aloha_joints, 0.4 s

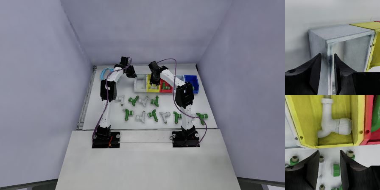R joints 29 123 110 -55 10 38, 428 -77 111, 40 3 -91, -17 -98 -10, 35. L joints -13 140 125 -37 23 -27, 551 95 79, 45 -49 -74, -3 -84 54, 22. Camera -197 32 965, 52 -1 -86, -1 -100 0
[-0.234, 2.452, 2.174, -0.653, 0.394, -0.470, 0.23, 0.499, 2.154, 1.922, -0.955, 0.174, 0.666, 0.37]

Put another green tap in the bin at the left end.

[-0.234, 2.452, 2.174, -0.653, 0.394, -0.470, 0.03, 0.561, 2.001, 1.688, -1.030, 0.201, 0.740, 0.45]
